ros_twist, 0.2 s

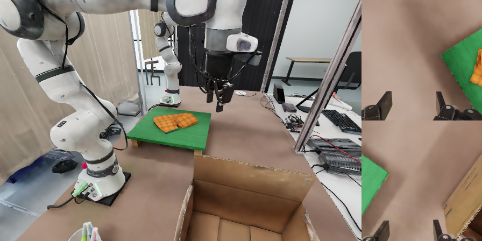R 444 -433 442, 0 13 -99, 58 -81 -10, 60. L 412 353 508, 9 -15 -98, -53 -85 8, 61. Camera 456 -922 649, -22 84 -49, 97 25 0

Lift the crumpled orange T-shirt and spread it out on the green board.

right_twist: {linear: {x: -0.081, y: 0.051, z: -0.009}, angular: {x: 0.05, y: -0.08, z: 0.28}}
right_gripper: {position: 0.055}
left_twist: {linear: {x: -0.075, y: -0.062, z: -0.012}, angular: {x: -0.02, y: -0.04, z: -0.26}}
left_gripper: {position: 0.055}
